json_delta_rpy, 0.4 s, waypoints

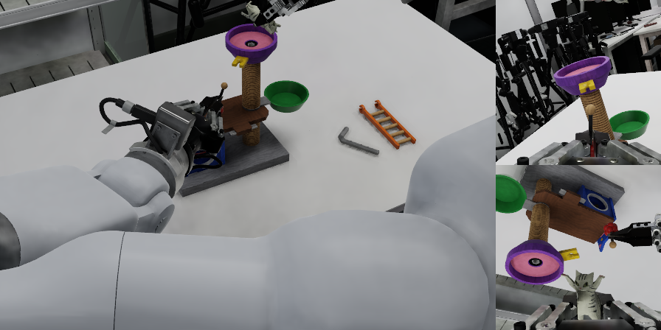R 521 -16 305, 61 28 -74, -42 91 0, 17. L 539 46 183, 62 -76 -20, -77 -56 -30, 3. Camera -211 454 807, 64 -39 -66, -52 -85 0

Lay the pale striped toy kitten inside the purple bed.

{"right": {"position": {"x": 12.8, "y": -0.9, "z": 30.3}, "rotation": {"roll": 0.8, "pitch": -2.6, "yaw": 4.3}, "grip": 0.00}, "left": {"position": {"x": 14.0, "y": -34.7, "z": 13.3}, "rotation": {"roll": -13.1, "pitch": 12.1, "yaw": 1.6}, "grip": 0.00}}
